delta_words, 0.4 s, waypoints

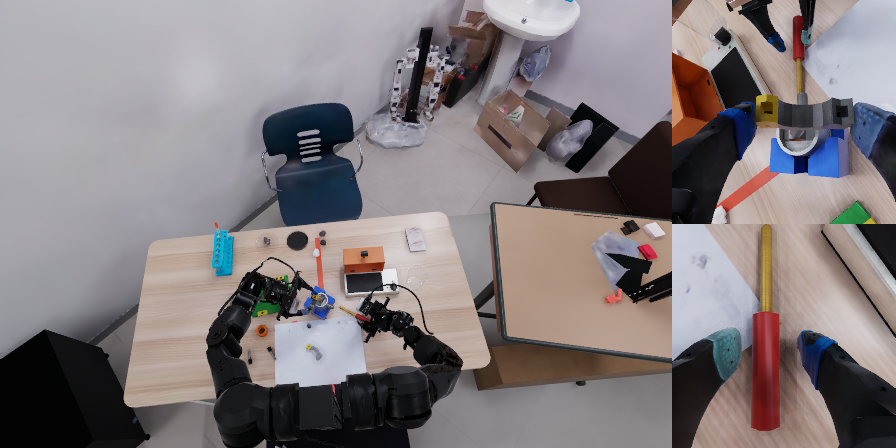R 60 1229 335, -57 76 32, 50 0 87, 36. L -101 1103 344, 83 54 -12, -42 47 -78, 58. Camera 1251, -2 87 50, 100 2 0

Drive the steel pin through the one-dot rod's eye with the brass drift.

R left 7 down 7 away 1 ccw 1 open 1 L right 1 down 5 tipaway 0 close 41
